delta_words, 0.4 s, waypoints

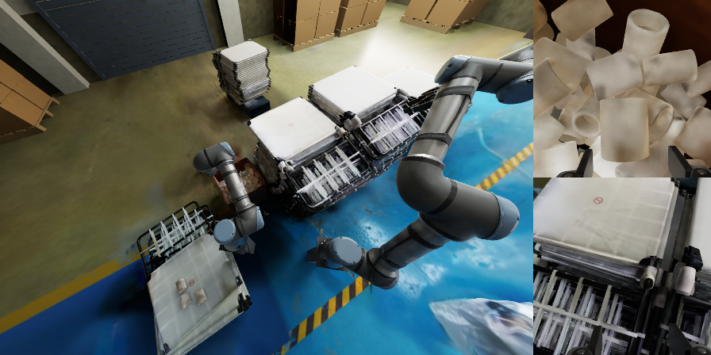R 625 474 632, -46 80 39, 64 0 76, 60. L -394 1291 702, 18 89 -41, -55 -26 -79, 68. Camera 1592, -6 86 51, 100 7 0

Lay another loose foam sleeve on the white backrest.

R right 0 tipaway 0 close 1 L right 10 down 47 near 18 tipaway 0 open 1
